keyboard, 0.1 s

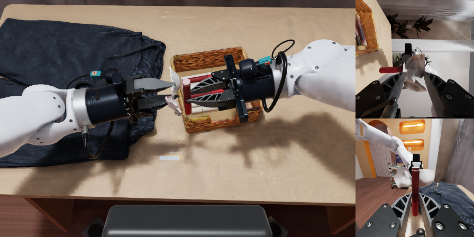R 20 632 398, -98 14 -13, -13 -1 99, 13. L -18 608 389, 99 -9 13, -9 -100 0, 38. Camera 851, -1 88 48, 100 1 0

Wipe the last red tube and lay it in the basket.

R> x13 L> r6 j2 x38
